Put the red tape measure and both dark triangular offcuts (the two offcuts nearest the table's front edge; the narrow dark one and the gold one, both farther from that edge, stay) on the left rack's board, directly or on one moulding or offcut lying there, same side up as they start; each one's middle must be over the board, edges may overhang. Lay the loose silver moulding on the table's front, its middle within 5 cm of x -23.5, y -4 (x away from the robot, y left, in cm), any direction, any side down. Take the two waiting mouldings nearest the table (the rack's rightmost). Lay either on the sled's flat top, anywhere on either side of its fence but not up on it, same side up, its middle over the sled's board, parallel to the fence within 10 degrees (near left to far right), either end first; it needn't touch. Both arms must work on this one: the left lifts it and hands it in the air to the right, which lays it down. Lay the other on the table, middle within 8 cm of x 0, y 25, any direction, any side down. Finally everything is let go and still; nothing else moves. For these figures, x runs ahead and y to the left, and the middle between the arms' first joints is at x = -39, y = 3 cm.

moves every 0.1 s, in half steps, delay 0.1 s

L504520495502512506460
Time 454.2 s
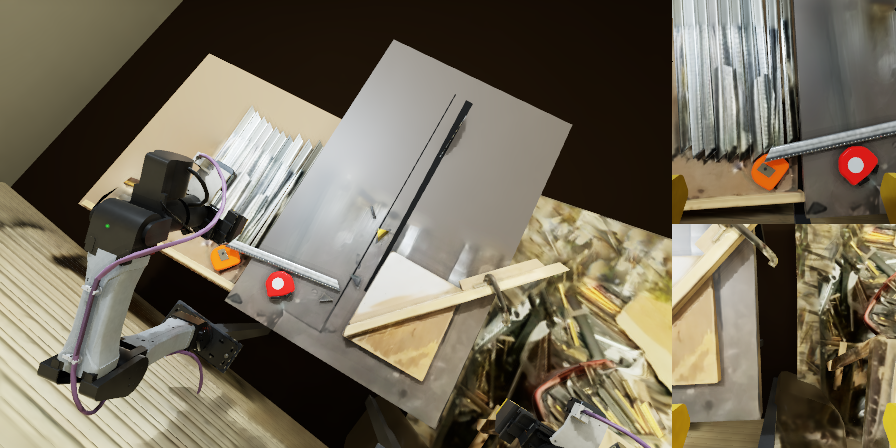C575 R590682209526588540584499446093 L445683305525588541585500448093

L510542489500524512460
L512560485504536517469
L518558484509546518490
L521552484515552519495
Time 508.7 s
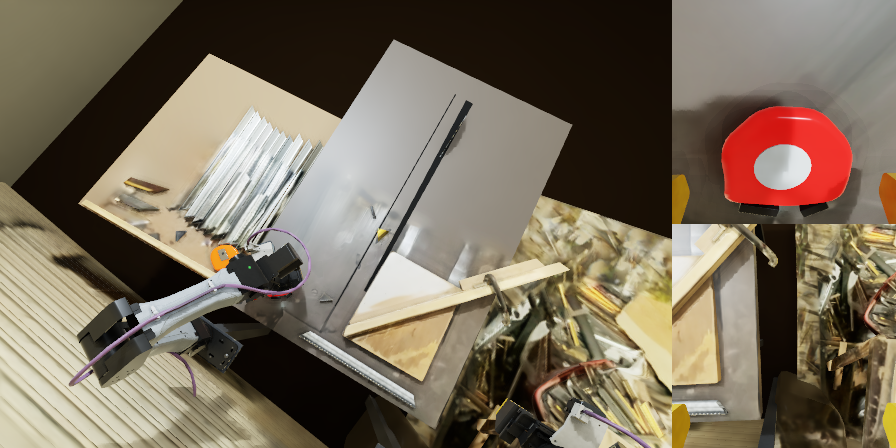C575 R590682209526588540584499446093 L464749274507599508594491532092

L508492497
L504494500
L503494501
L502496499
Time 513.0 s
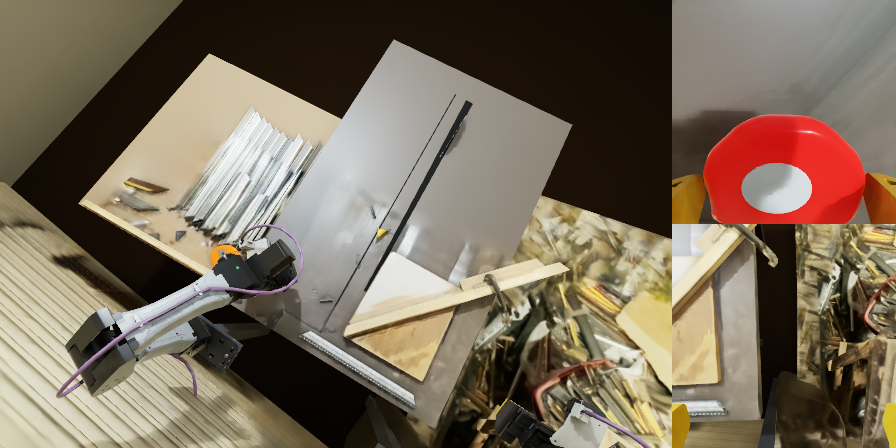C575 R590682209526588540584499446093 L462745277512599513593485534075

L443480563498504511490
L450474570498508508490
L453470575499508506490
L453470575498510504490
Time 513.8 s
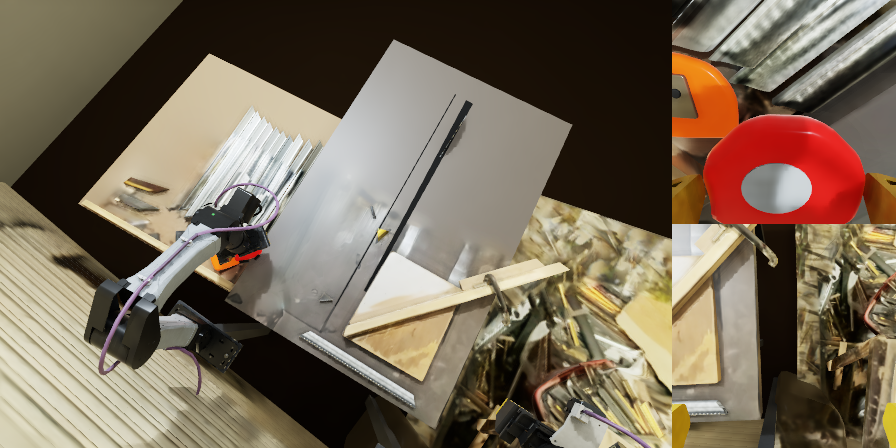C575 R590682209526588540584499446093 L442746297499600502592500540075

L445474569493516500490
L445474569494518499490
L443474567494520499490
L442472566496522498490
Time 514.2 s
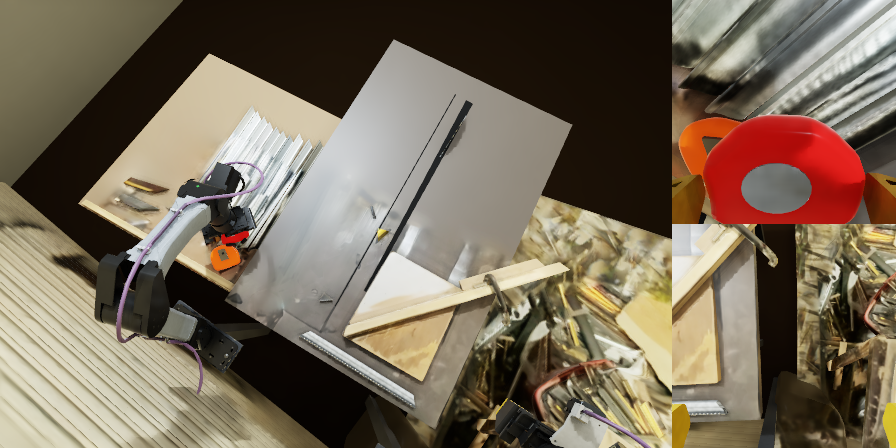C575 R590682209526588540584499446093 L432747307498600497593503537075

L441474567496522498490
L440474565498524497490
L440474565497524495490
L439474563498526494490
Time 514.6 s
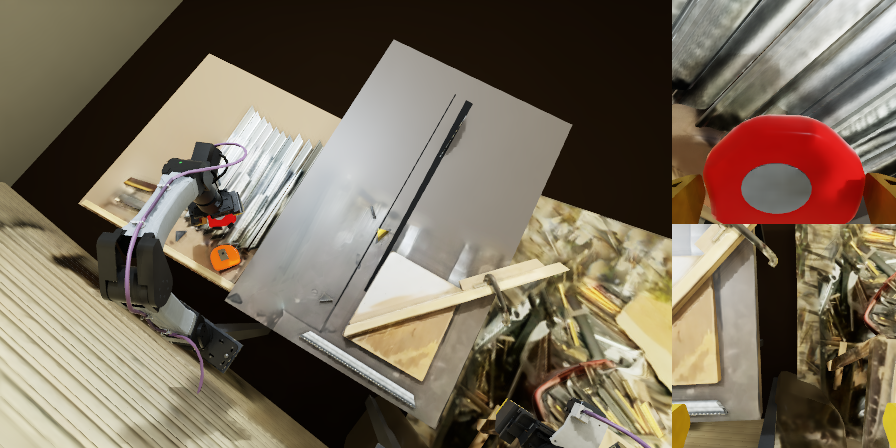C575 R590682209526588540584499446093 L423747318499600494595503531075

L439474563500526496490
L439474561501528494490
L441474560501530494490
L439474561504524495490
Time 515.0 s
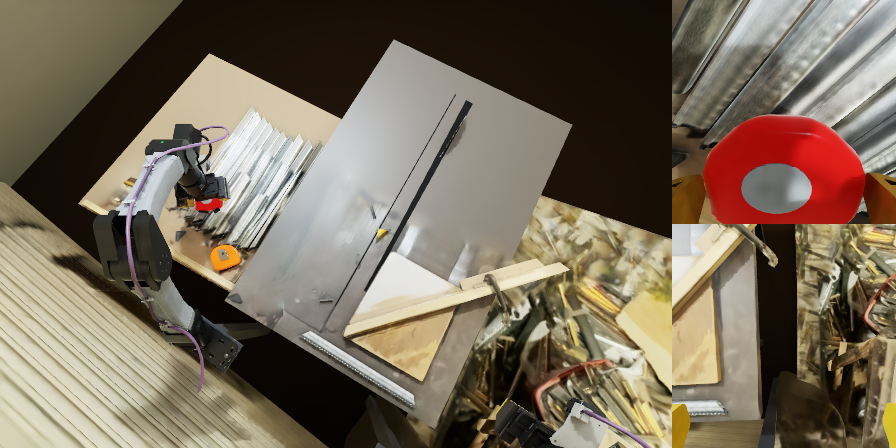C575 R590682209526588540584499446093 L414747328500600493598502522075

L439476561508516497490
L437476562511506498490
L437474562512498500490
L435474566514494500490
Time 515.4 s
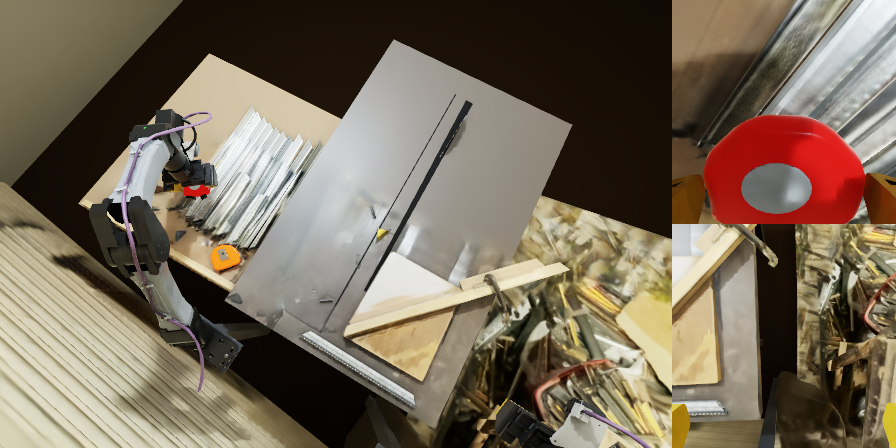C575 R590682209526588540584499446093 L404747339501600496598500518075

L435476566516492502490
L437476564517492501490
L436476567518492503490
L436486567517494504490
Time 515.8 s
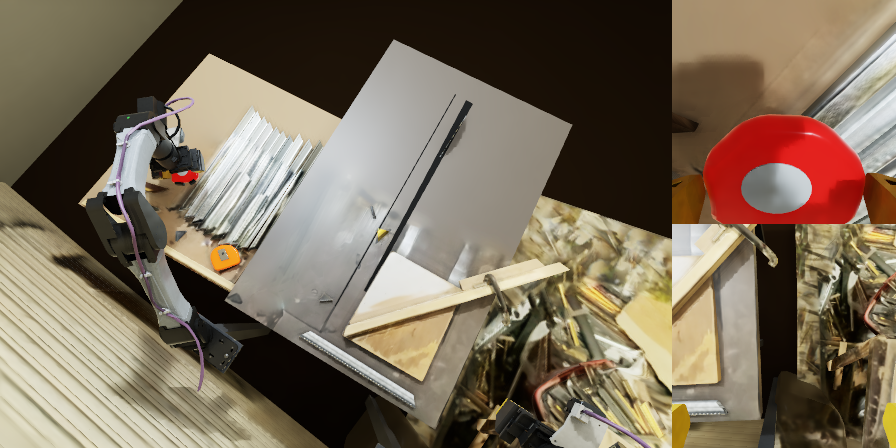C575 R590682209526588540584499446093 L395747349500600503597500524075

L438494566517494504490
L450518549508496502490
L463532531502498499490
L475526521
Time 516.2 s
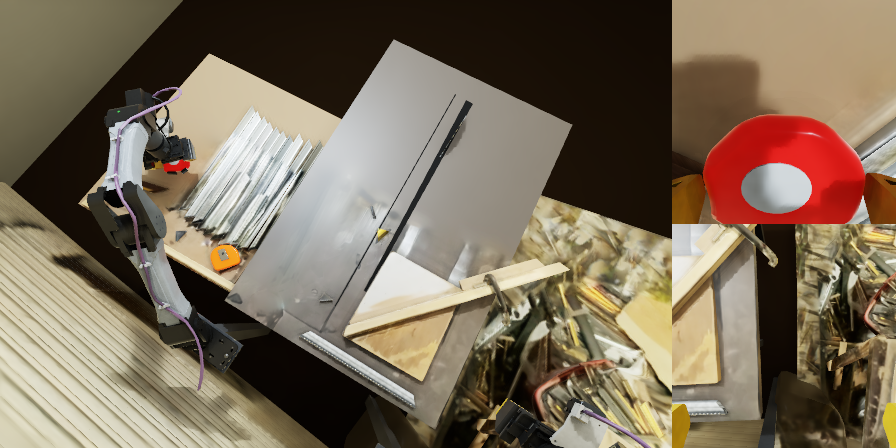C575 R590682209526588540584499446093 L387751358498600507596500528075

L484520515500502500490
L485508514502502499490
L486502519
L486502516503502501490
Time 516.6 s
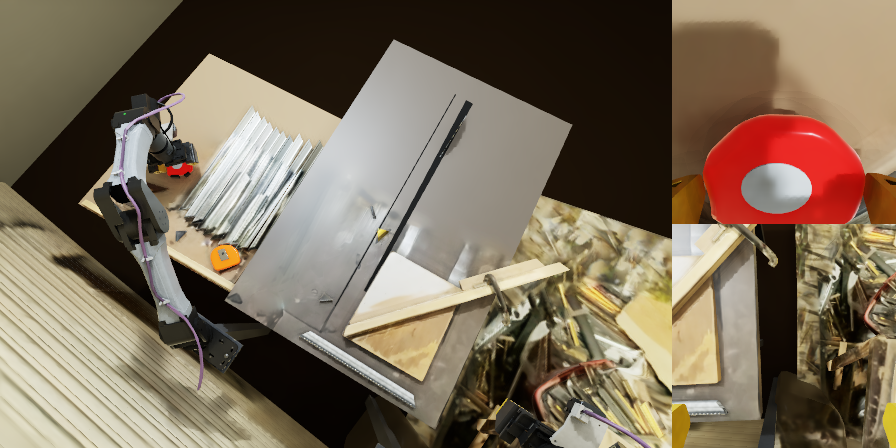C575 R590682209526588540584499446093 L386760358500600502596500529075

L487494513
L487492513
L488490510504502500490
L487492513
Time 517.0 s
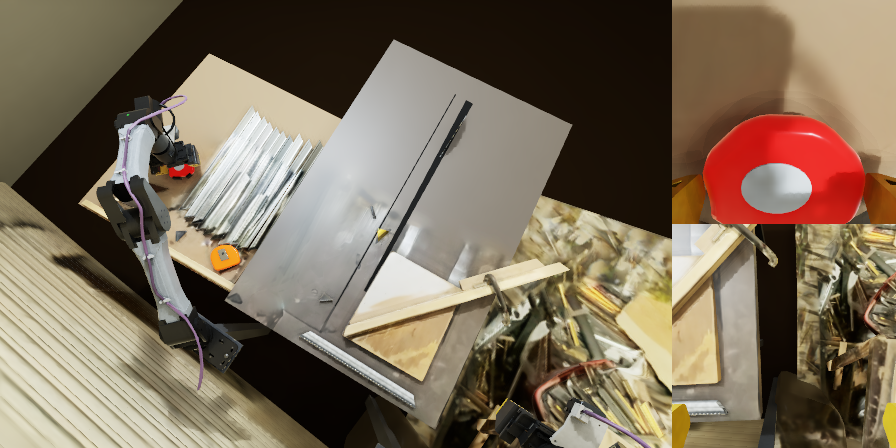C575 R590682209526588540584499446093 L386763358500600501596500529075

L487498513503502501490
L488504510
L488504508
L488504508
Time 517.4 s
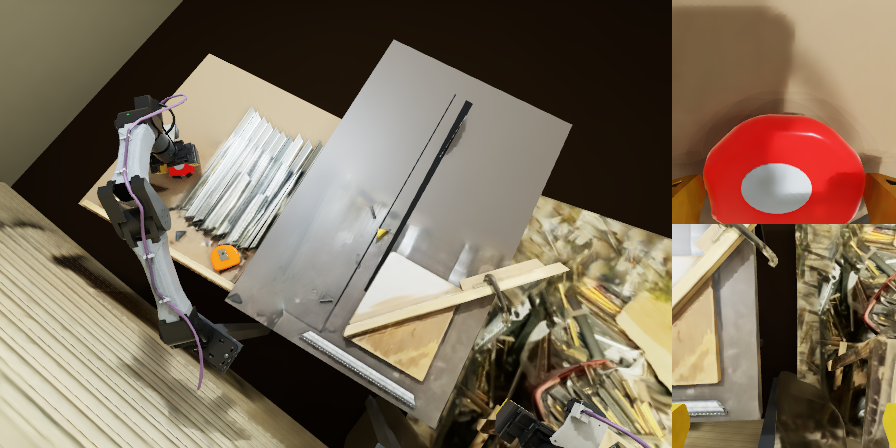C575 R590682209526588540584499446093 L386763359500600501596500529075

L490504506
L488502508
L488502508
L488502508502502499518
L489502505502502499518
L491502501500502500516
